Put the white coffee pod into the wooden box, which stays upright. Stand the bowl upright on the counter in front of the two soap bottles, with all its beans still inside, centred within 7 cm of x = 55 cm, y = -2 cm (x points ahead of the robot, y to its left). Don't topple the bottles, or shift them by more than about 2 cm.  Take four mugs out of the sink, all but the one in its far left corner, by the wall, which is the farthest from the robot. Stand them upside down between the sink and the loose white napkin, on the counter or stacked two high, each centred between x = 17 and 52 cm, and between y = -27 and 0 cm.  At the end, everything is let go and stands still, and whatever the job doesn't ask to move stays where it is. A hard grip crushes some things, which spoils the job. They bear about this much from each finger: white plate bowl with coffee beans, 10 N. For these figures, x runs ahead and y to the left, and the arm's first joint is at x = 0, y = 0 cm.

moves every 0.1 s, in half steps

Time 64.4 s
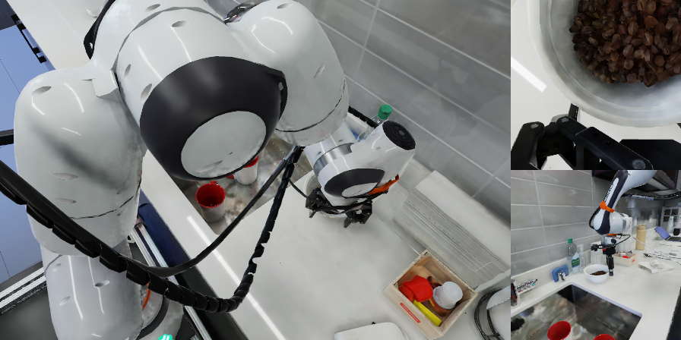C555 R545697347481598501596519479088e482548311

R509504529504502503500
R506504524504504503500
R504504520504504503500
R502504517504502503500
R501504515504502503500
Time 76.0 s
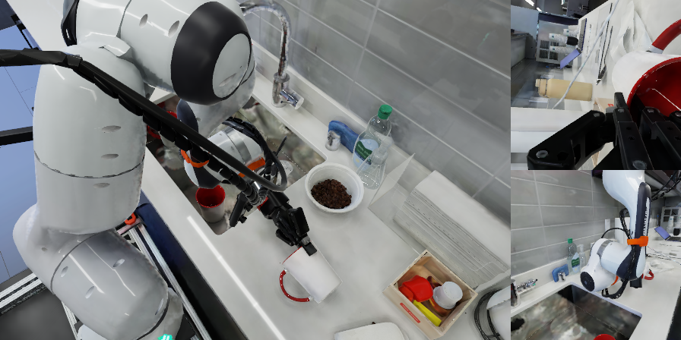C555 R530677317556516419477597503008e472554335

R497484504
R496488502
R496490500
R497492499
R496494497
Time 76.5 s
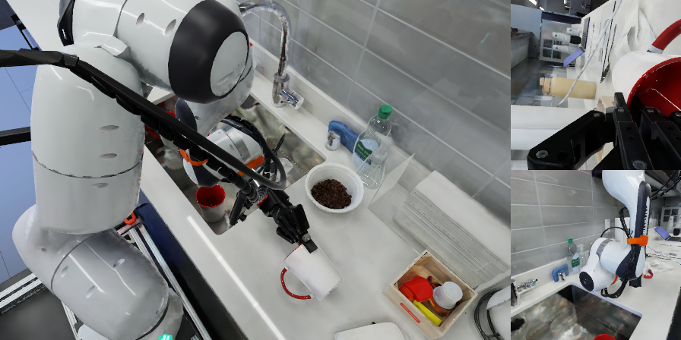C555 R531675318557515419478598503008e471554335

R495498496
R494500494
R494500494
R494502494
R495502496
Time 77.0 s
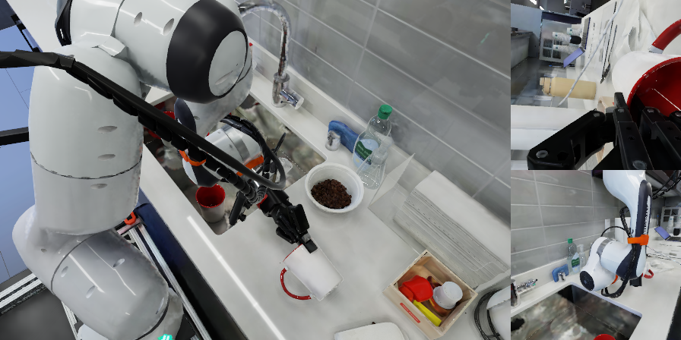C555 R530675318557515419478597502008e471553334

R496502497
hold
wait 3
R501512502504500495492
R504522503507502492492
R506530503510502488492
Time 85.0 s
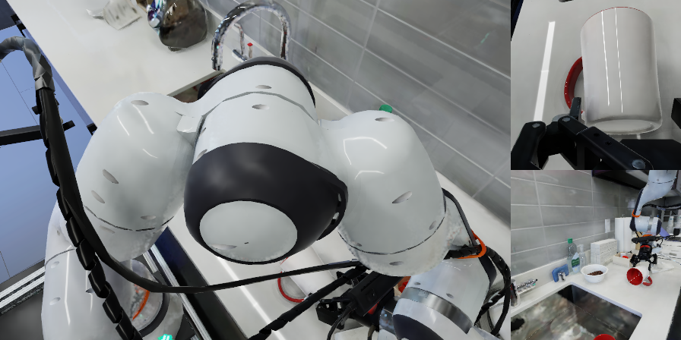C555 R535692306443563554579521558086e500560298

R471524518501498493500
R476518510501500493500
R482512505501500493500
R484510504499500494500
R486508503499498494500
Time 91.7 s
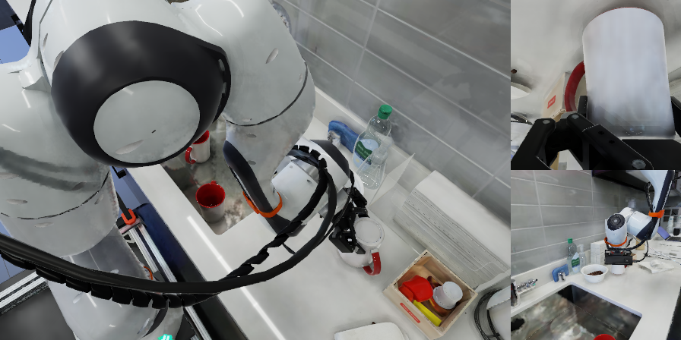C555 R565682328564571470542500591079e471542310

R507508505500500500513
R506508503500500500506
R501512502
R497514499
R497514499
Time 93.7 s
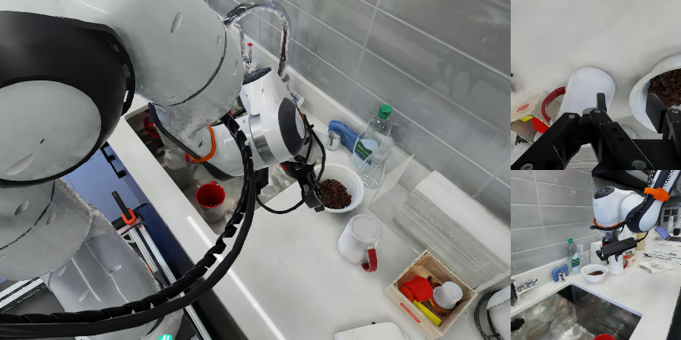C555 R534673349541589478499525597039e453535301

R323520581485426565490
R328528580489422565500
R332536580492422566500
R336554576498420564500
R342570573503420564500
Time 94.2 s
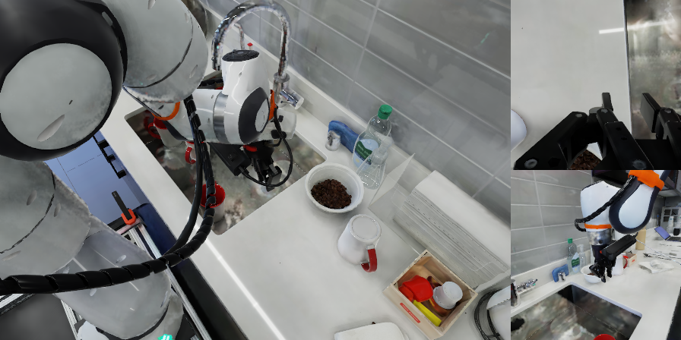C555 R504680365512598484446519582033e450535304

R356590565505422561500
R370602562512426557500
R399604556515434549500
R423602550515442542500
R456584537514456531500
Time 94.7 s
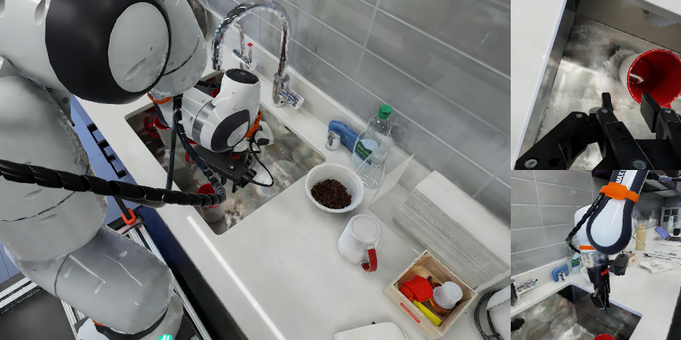C555 R480697374484598488415493552033e455540319

R481568528512468523500
R500542518510480515500
R509522513508490507500
R509506513506496503500
R507498512507498501500
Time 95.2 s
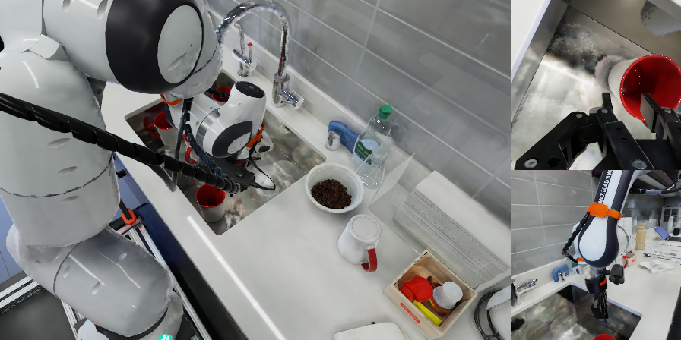C555 R478705375478597488411485542033e460545327

R506494511507498501500
R505494509507498501500
R506494506
R504496503
R503496501
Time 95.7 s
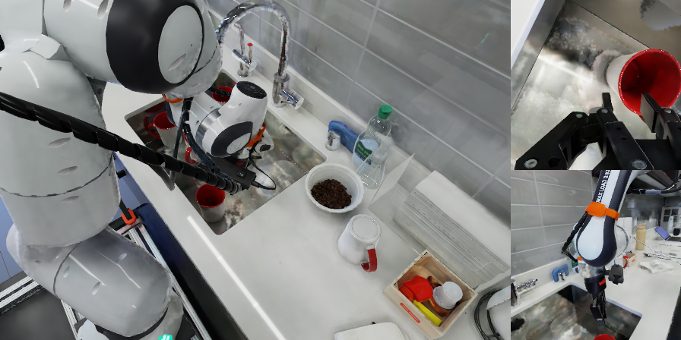C555 R479704377478597490410484541033e460545327

R502496499
R501496497
R501496497
R501496497
R500498496
R498498496
R497500495
R497500495
R492520493498500496500
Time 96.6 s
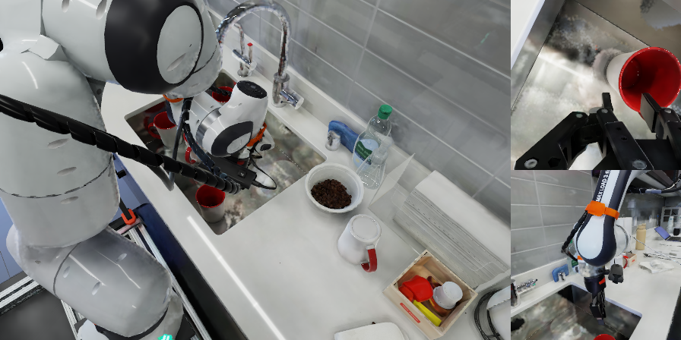C555 R479704377478597491410484541033e460545327

R486540491498500492500
R480564492498502488500
R474584494496502484500
R473594496495502487500
R478596496495502491500
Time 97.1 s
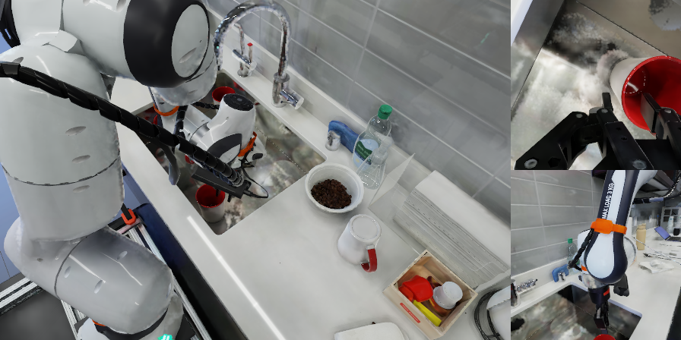C555 R476713375484598491409489541033e461548333

R487582498497500495500
R494570501
R496550509
R496536514
R498526517
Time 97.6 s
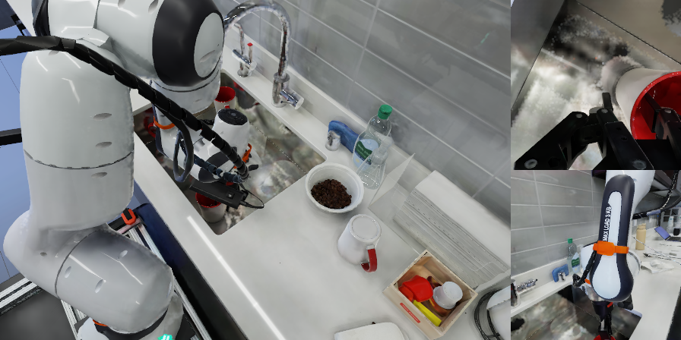C555 R475722373485598490409491541033e464554339

R498522517
R497518515499502498467
R499518514499502498467
R498518513500502500470
R498518513500502500481
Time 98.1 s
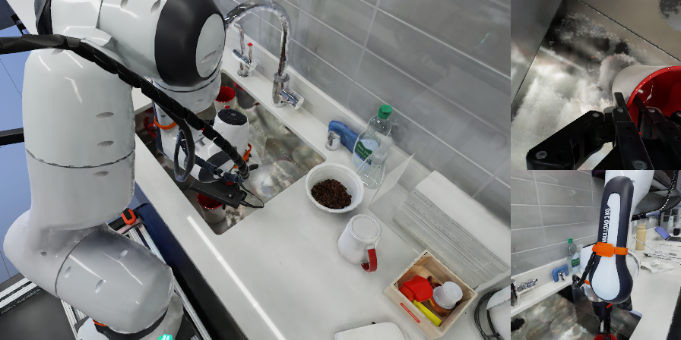C555 R475722374486599491409491541009e464554340

R497516511498502501490
R496516505497502499492
R496516505497502499492
R495516503498502501492
R496516502
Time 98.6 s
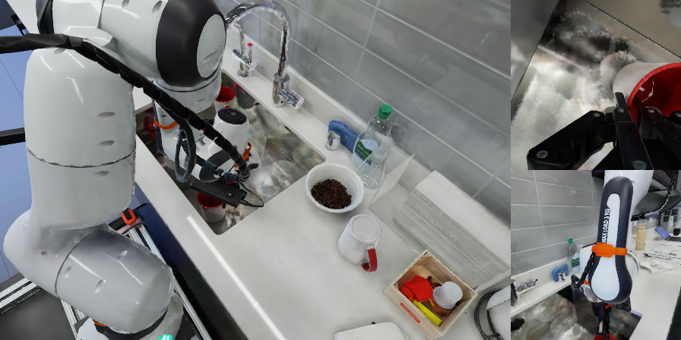C555 R475722375486599491409491541009e464554340

R496516502
R496516502
R496516502
R496490502495502498492
R496466502490504494492
R497420499483506489492
R499376498476506485492
R502328495474508480492
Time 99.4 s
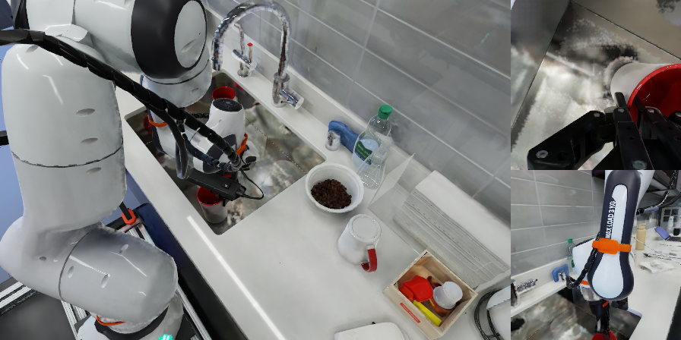C555 R475716374491598482410499544008e458551337

R504296491472510477492
R514282475471512475492
R522282461470514473492
R536292445468516469492
R547302434467516468492
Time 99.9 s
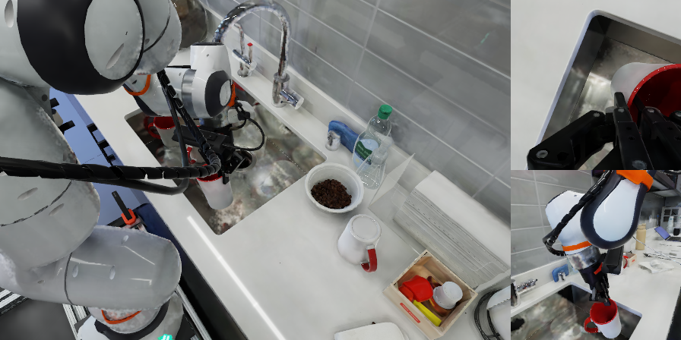C555 R480683371505593463415523547008e448538316

R555314425466514466492
R561322420465514464492
R574340409461514462492
R584356399460514458492
R598406387459514456492
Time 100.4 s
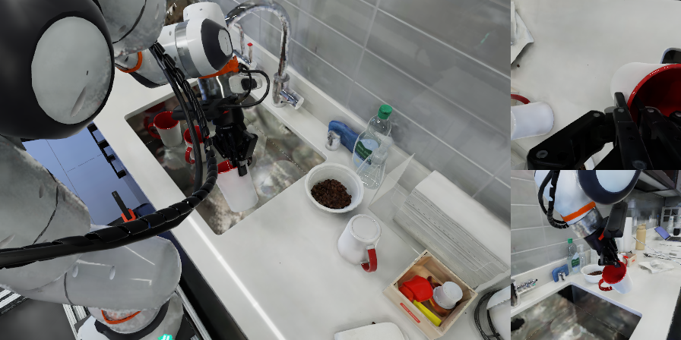C555 R493656356521578442428553545008e447535303

R605450378459514456492
R609500372457512453492
R607536368456512451492
R601560371451510447492
R599570379450510445492
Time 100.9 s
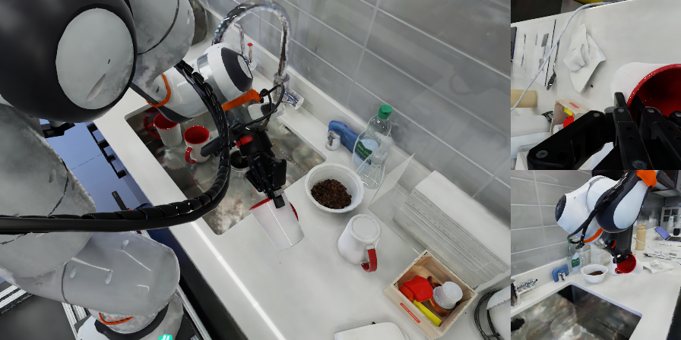C555 R514658333537552423452582532008e451537312

R589570398454506447492
R581568414456506451492
R567558435464504458492
R561548452469504462492
R547536473476502472492
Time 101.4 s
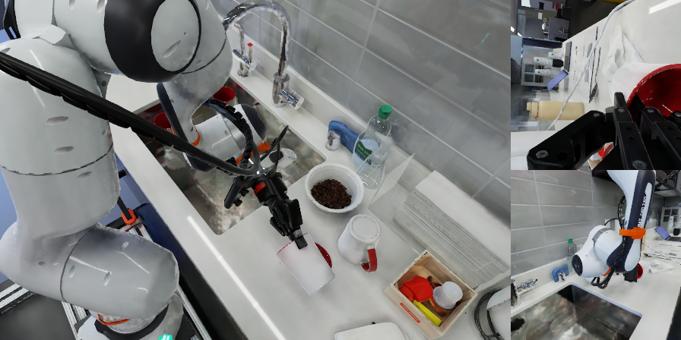C555 R525673318544523413476596513008e459550335

R535526486482502480492
R525508496488502486492
R520492499493502490492
R515480499494502494492
R512474498495502496492
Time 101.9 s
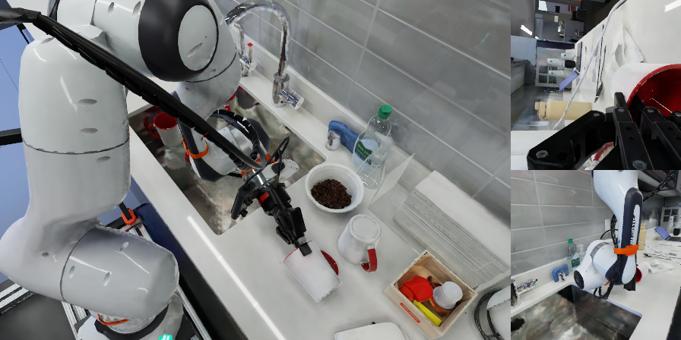C555 R528678317545516412482598509008e462557344

R509472495495502496492
R508472494495502496492
R506472494495500496492
R503476496
R500484500
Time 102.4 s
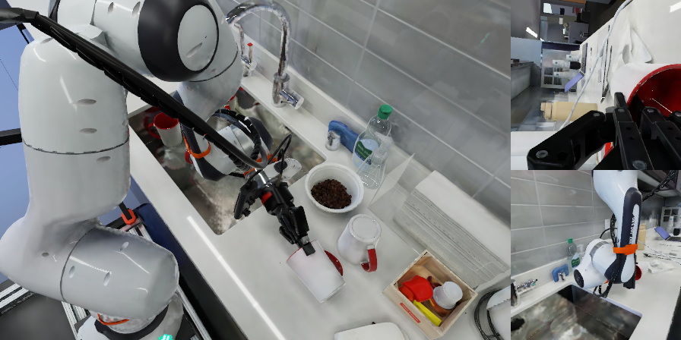C555 R529676317545514412484598507008e462557344

R498490501
R496494502
R496496500
R495498498
R496500497
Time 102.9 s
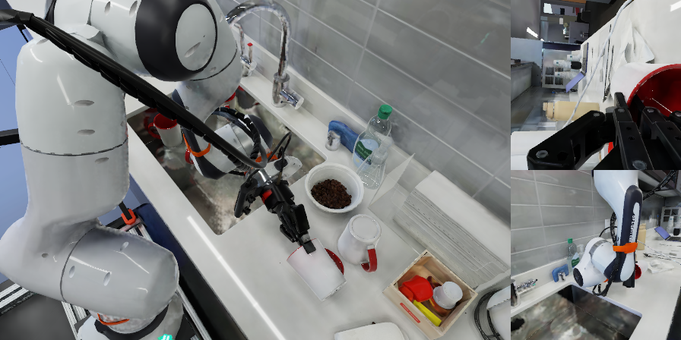C555 R529675317545514412484598507008e462556343

R496500497
hold
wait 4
R500514500
R500528500
R500538500
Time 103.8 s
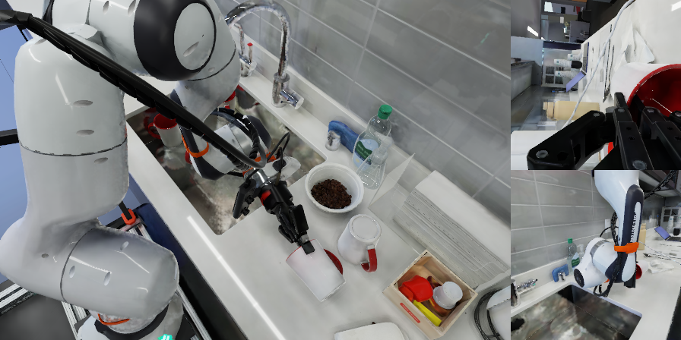C555 R529675317546514412484598507008e462556343

R500548500
R501548502
R502544504
R503536505501502497525
R504530507503502496525
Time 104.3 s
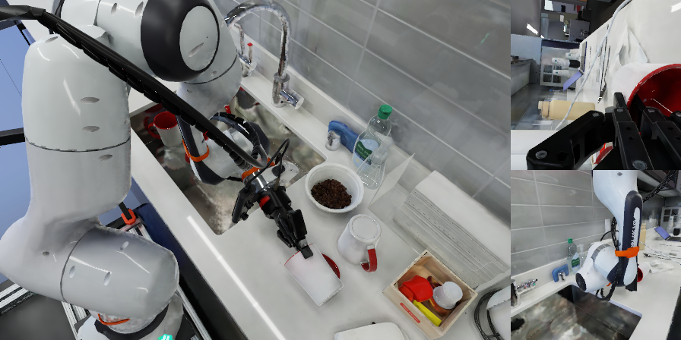C555 R528679316546513412482598506015e462559346

R505526509503502496524
R505524509503502496513
R505524509
R504524507
R501524506
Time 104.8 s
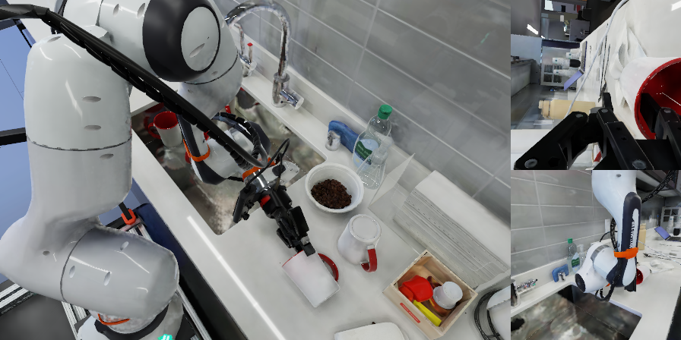C555 R529679316546513412484598506033e463559346

R500522504
R496518502
R496512500
R496508500
R495504498
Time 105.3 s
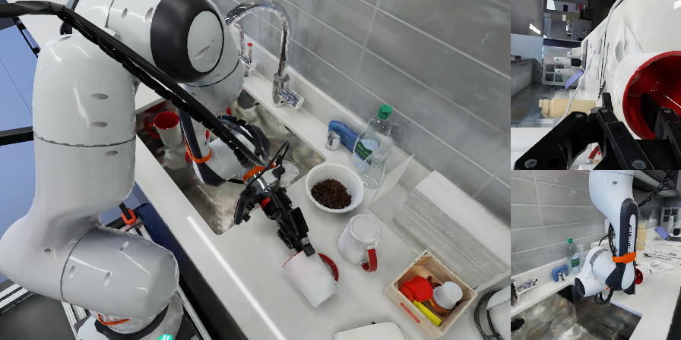C555 R529682317546512412485599506033e463562348

R482492517
R470484537
R459462556512502501500
R453438566518502500500
R463424549534512500505
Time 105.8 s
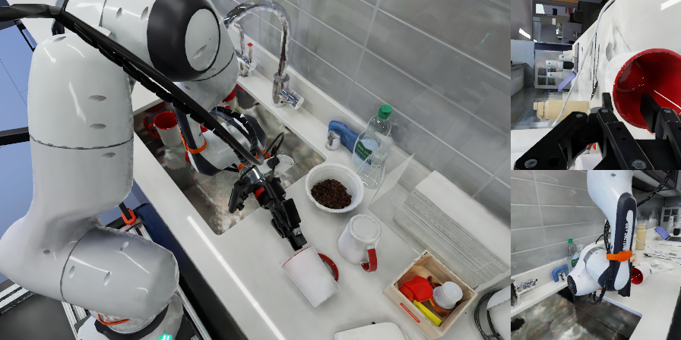C555 R524681325544519412485598514034e462559346

R473420526548520501505
R486428499558532507510
R491442475567540512506
R494454463572544516512
R495462460573546518507
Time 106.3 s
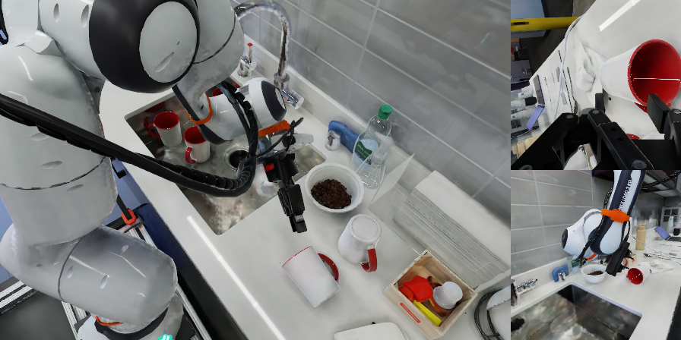C555 R524671327523551417492586550049e460544326

R490466464573544518512
R486470469573542518506
R484472474573542518512
R482474475573540518506
R483478477574540515511
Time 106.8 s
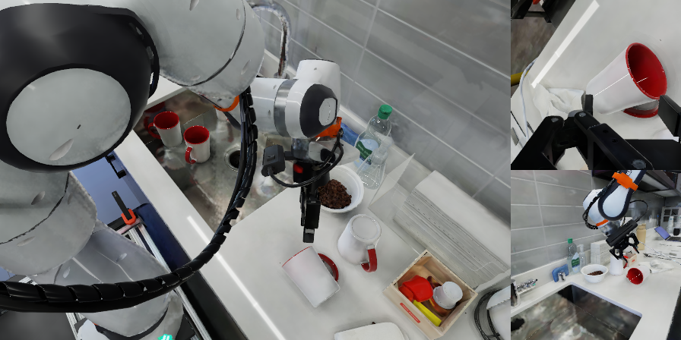C555 R527666323495583445509556583065e456536302

R485480476574540515506
R484486474574540515512
R487490475572540516507
R490498473573542518511
R496504471571542519500
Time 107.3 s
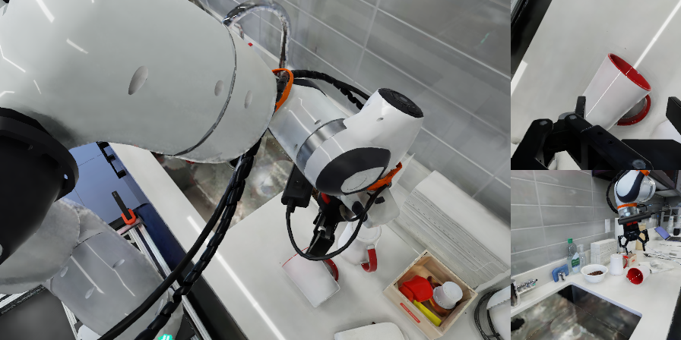C555 R528663318476597490535518592080e451534286

R502514465571542519507
R511522460569540520500
R520540448567540523505
R531556436562540528500
R545572422555534532500
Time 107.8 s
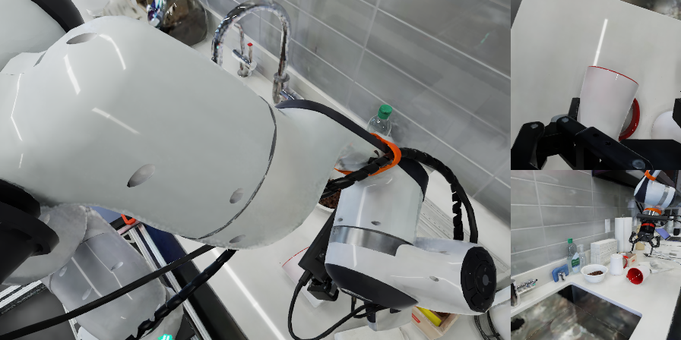C555 R531666310469584545564484575088e459537286

R544566434534520525500
R554582426530516527500
R547586439529512530500
R544586443535514531500
R528580455530510527500
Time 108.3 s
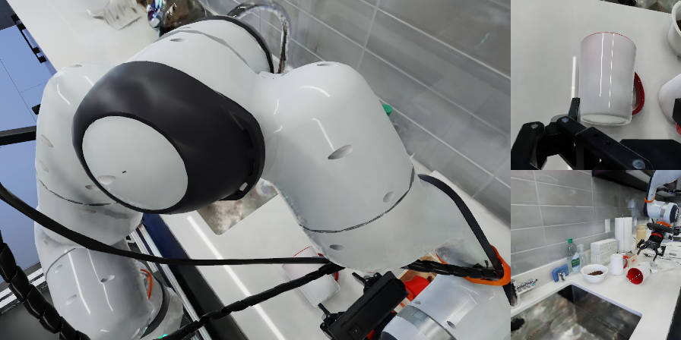C555 R540677297468566568579480557088e488550302

R515566476526506523500
R506540494516500514500
R506514506511496508500
R505496509505494502500
R503488510504494500500
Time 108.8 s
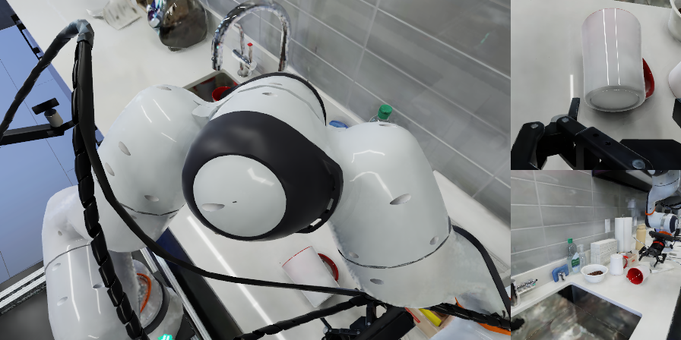C555 R541685295465558573583482554088e502562301

R499486507
R497488506
R495492503
R494496501
R495498498
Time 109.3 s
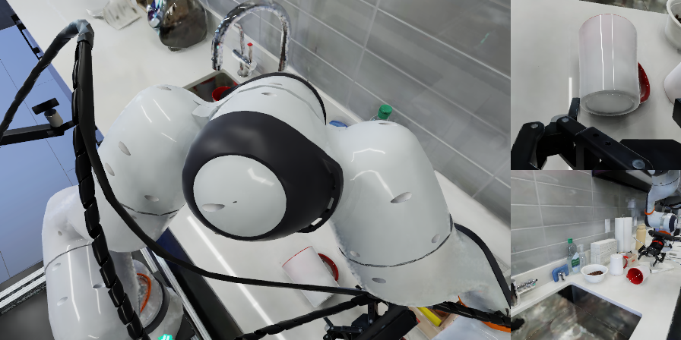C555 R542684296464557574582481554088e502562301

R495500498
R496500497
R496500497
R496500497
R496500497
R496500497
R496500497
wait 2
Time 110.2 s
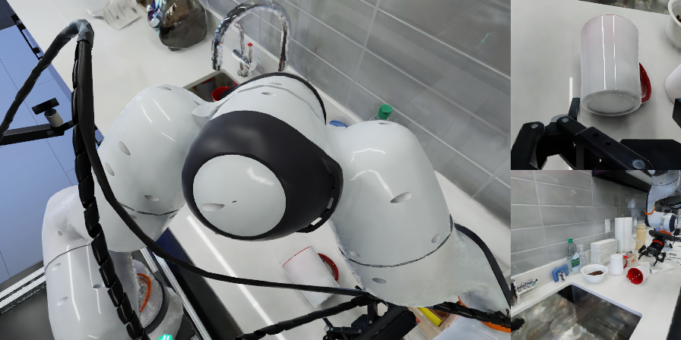C555 R541684296464557574581481555088e501562301

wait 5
R484516513496502502500
R468534526494504501500
R458548545494504501500
R459560558495506498500
R468554560496506497500
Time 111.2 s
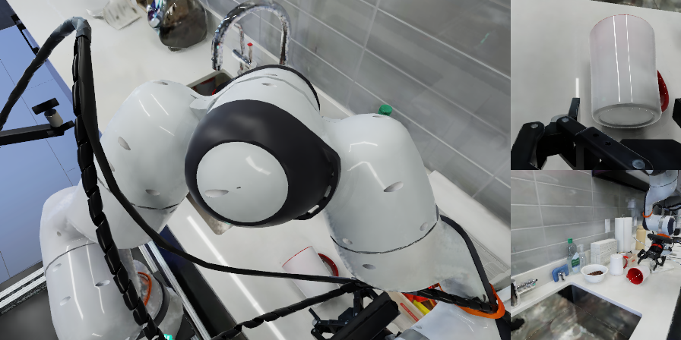C555 R535689300462558572581484556088e501562304

R480548556498506496500
R489532540500506496500
R499522528499508494500
R503516519499508494500
R506512515499508494500
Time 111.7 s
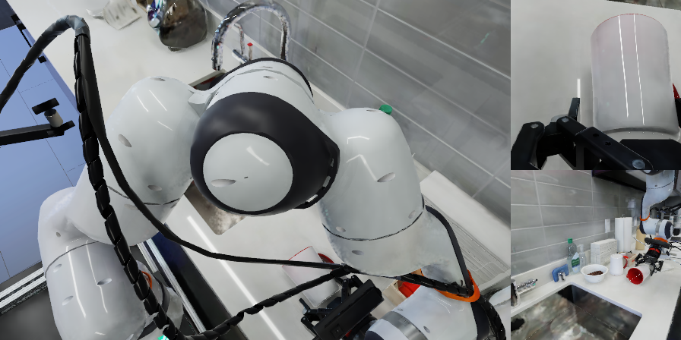C555 R532693306461558572581485556088e500562307

R506510515500508496500
R506510515500508496500
R506510515500508496460
R508510514499506494460
R507508512499506494460
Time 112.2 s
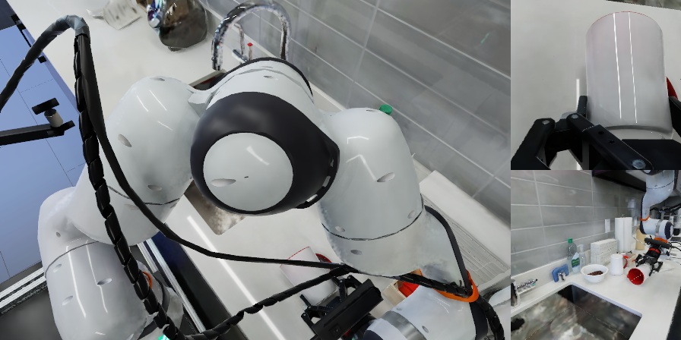C555 R532693306462558572581484556076e500562307

R507508512500506496460
R507510512500506496460
R506510511498504496460
R504510507
R503510505
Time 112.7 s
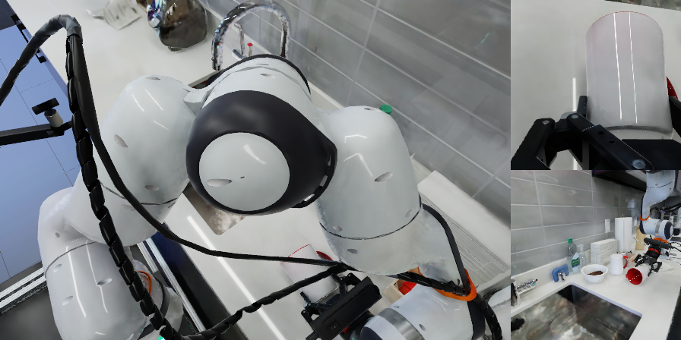C555 R533693308464558573582483555076e500561307

R503508501
R502508499
R501486497
R501462497
R501434493480506501490
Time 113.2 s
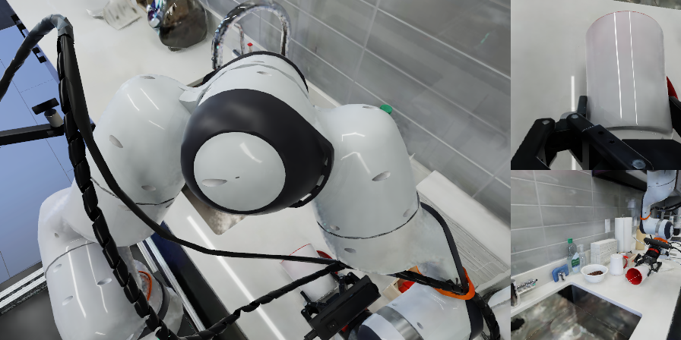C555 R533693308465560572582483554076e497559306

R499404489464508505490
R487384459447514508490
R476372438443518508490
R461376419439524505490
R452388414440526502490
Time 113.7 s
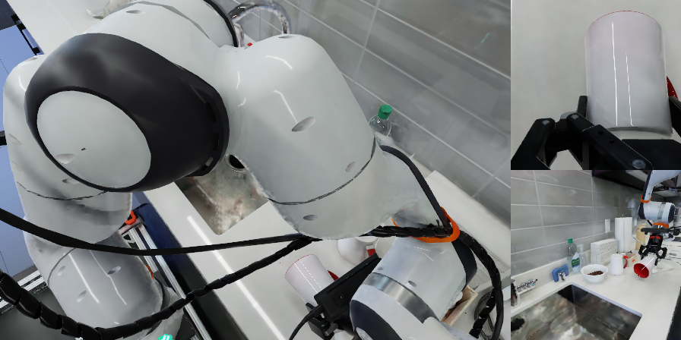C555 R533681294467583545586506551076e477544302

R457416446462524500490
R456434469464526496490
R454448473458528493490
R451460467442530490490
R450464470437534484490
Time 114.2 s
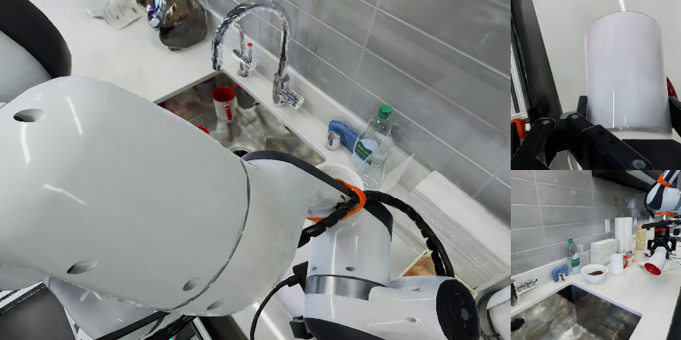C555 R525673285474595517592519535076e450535278

R449472473433536481490
R447482469431536480490
R446492467428536479490
R447498465426536480490
R451502463426534480490
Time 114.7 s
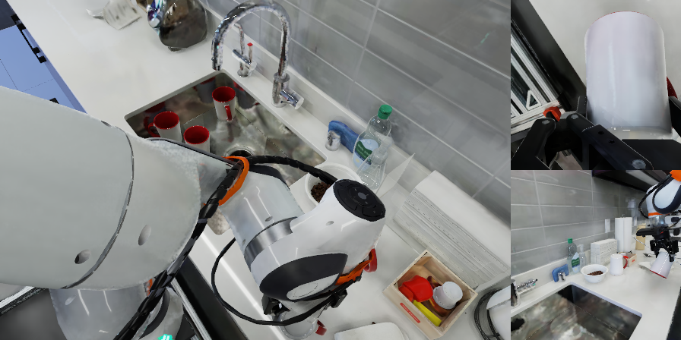C555 R516673285486597479598516509076e435535275

R456502460427532482490
R463502456432530484490
R472500452436528486490
R483500450444524489490
R492498450450520491490
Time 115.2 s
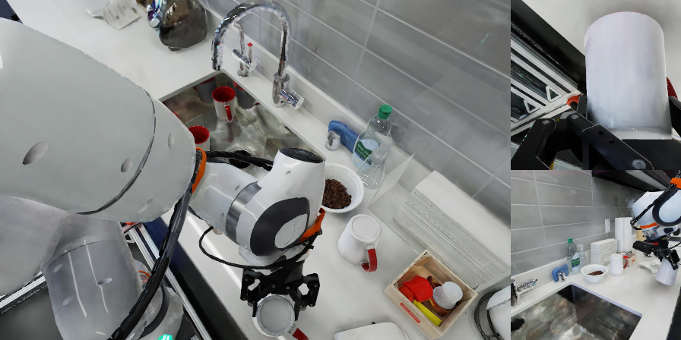C555 R507677284490587451599506491076e437534283

R501500454458516493490
R509498457462514493490
R515492460470510495490
R521484462476508497490
R526478464480504497490
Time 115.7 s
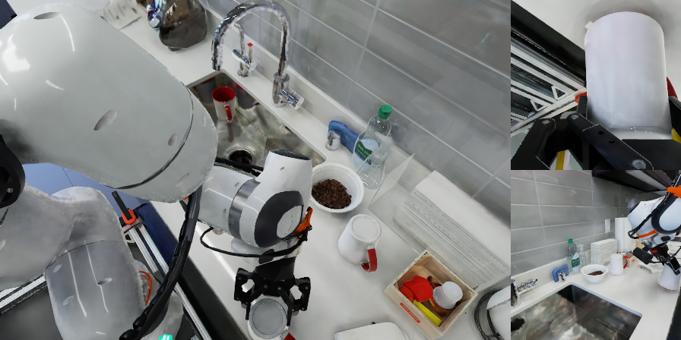C555 R504680283490581443599502485076e443534288

R527474465483504498490
R525472466483504498490
R525472466484504500490
R520476469484502500490
R512484476489502501490
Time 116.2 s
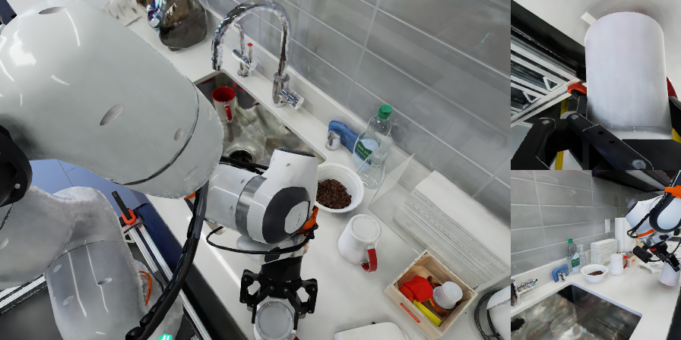C555 R508677280491578438599499484076e444534289

R502494483494502501490
R497500490
R495502496
R496502497
hold
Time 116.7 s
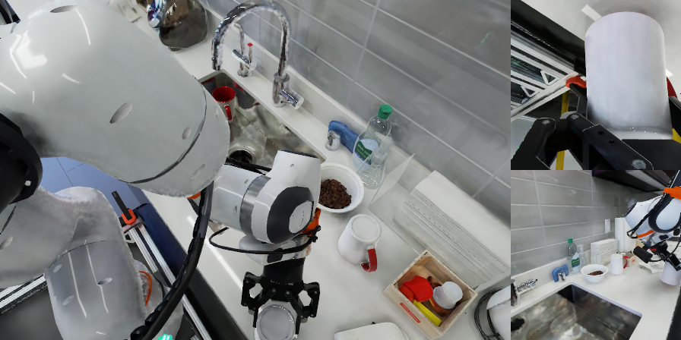C555 R508677279490576436599500483076e446534289

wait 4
R498512501
R498524501
R498534501
R497542504
R497540504
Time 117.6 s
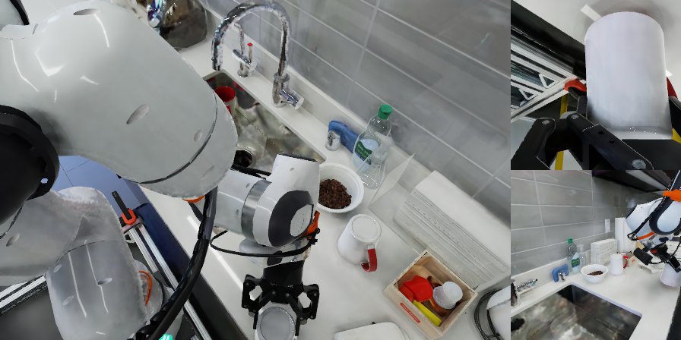C555 R508680278490576436599500484076e448534290

R497536504
R499526503503502501514
R502518504502502499512
R504512503502502499512
R505510504502500499506
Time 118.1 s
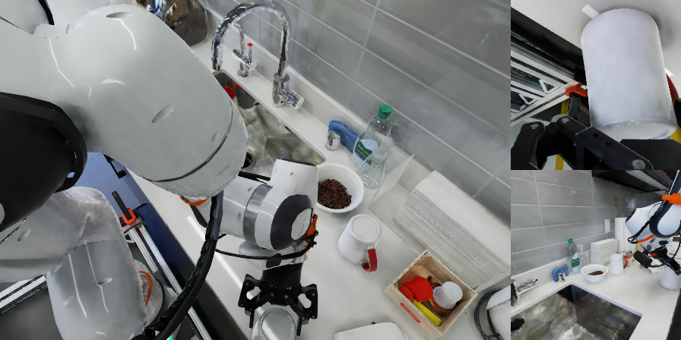C555 R508682278490576436599500484088e452534292

R502510504
R499510503
R499510503
R499510503
R501508502
R501504502
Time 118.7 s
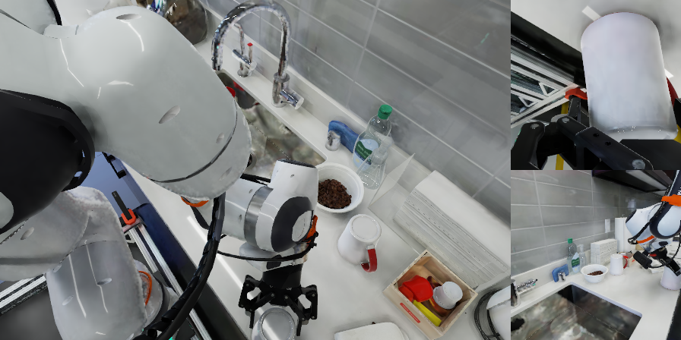C555 R508683278489576436599500484087e453534293

hold
R504480516
R505462531
R507434548504496503500
R502408560506490508500
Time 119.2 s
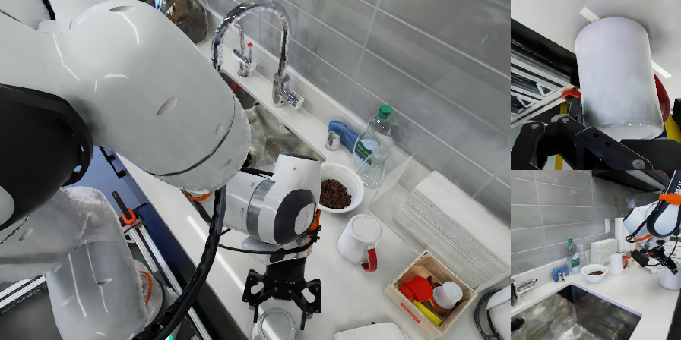C555 R510680282491577437599499484087e451534292

R489408574514476518494
R476418578520464525494
R452448601526452532478
R433474617529442537483
R415494638530432539469
